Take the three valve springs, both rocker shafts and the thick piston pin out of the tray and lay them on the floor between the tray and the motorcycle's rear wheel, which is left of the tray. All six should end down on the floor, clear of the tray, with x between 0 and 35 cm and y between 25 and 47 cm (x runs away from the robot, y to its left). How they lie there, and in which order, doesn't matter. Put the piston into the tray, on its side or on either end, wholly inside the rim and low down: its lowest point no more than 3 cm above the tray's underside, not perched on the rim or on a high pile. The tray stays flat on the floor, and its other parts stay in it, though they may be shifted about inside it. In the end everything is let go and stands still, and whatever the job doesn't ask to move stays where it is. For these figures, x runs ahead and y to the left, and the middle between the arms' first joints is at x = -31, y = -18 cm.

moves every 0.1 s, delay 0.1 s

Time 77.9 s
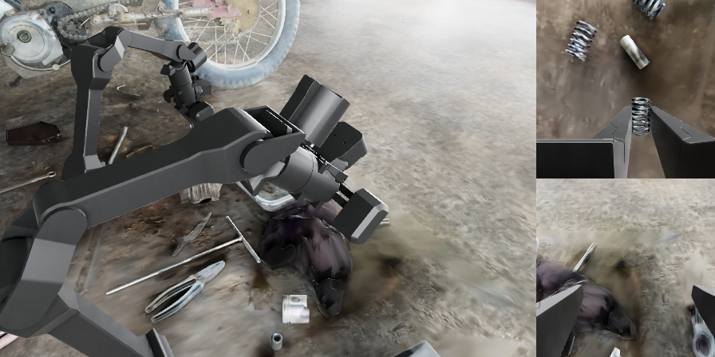C538 R530599369564566539551501414086 L441657524513598515567502426011

L498525502
L500515500
L500507500500500500514
L500503500500500500513
L500501500500500500508
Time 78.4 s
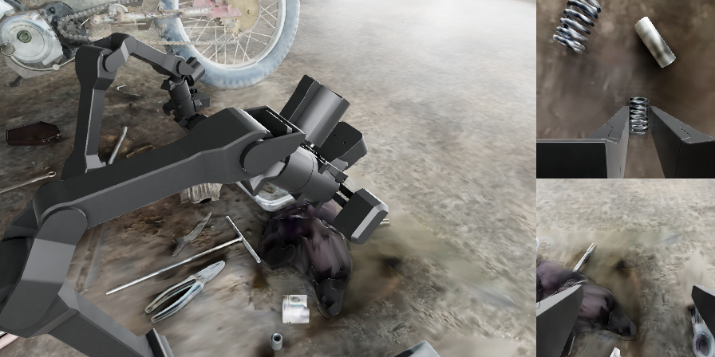C538 R530599369564566539551501414086 L440666525513598515568502427021

hold
hold
hold
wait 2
L504487497500501499500
L508474494501503499500
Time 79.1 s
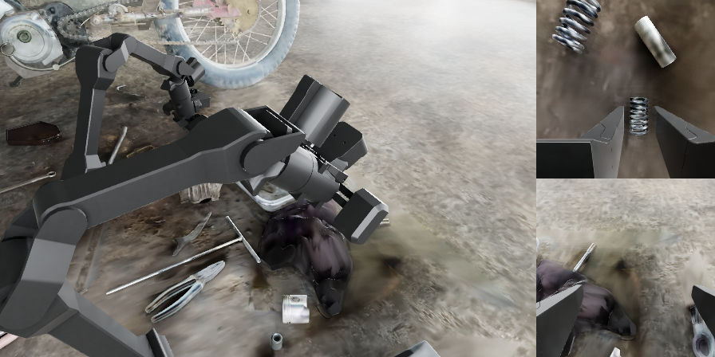C538 R530599369564566539551501414086 L440666525513598515568502427023

L525456481503508497494
L541446469505512494494
L555458460507515492500
L560476456507517491500
L561491453505517490500
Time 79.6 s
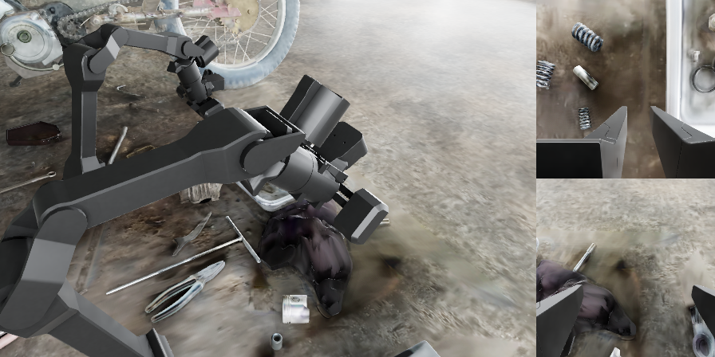C538 R530599369564566539551501414086 L458646512524595519554503416018

L562497452504518489500
L561500454504517489500
L560501455503515489500
L546512465502511491500
L533523475501508494500
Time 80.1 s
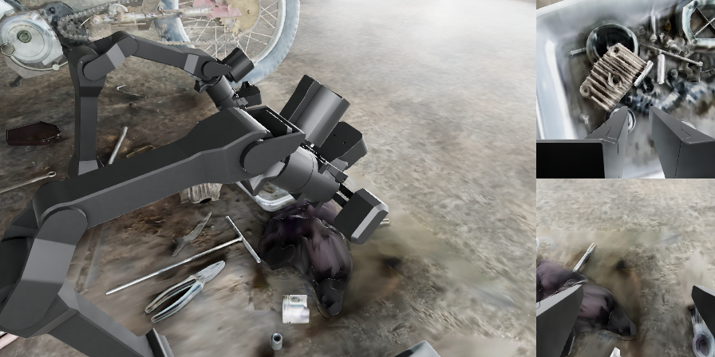C538 R530599369564566539551501414086 L488646489546587515529502404017

L516525488501504497500
L507520494
L501510499
L500504500
L501498500
